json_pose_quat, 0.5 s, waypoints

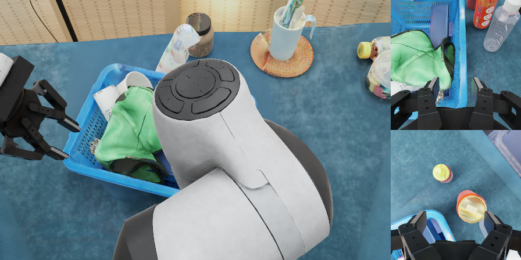R 347 -21 216, -7 -13 -99, -78 63 -3, 76. L 481 249 206, -12 -56 -82, -97 25 -3, 44. Camera 206 21 784, 46 0 -89, 1 -100 0
{"right": {"position": [0.347, -0.021, 0.216], "rotation": [0.058, 0.428, -0.901, 0.045], "gripper": 0.076}, "left": {"position": [0.481, 0.249, 0.206], "rotation": [0.227, 0.581, -0.757, 0.195], "gripper": 0.044}}

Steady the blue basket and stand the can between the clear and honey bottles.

{"right": {"position": [0.345, -0.053, 0.256], "rotation": [0.062, 0.434, -0.898, 0.032]}, "left": {"position": [0.469, 0.247, 0.230], "rotation": [0.243, 0.585, -0.750, 0.190]}}
